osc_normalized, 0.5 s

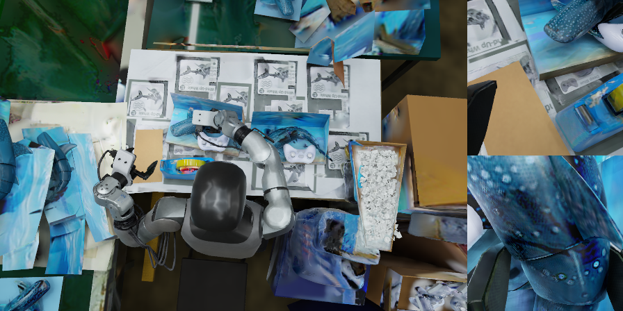R 333 104 49, 17 46 -87, 98 -3 18, 50. L 155 274 197, 74 -33 -58, -39 -92 2, 82. Camera 15 -24 1111, 19 2 -98, 11 -99 0

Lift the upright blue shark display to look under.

[0.021, -0.053, 0.532, -0.015, -0.008, -0.010, 0.79, 0.000, 0.000, 0.000, 0.000, 0.000, 0.000, -1.00]
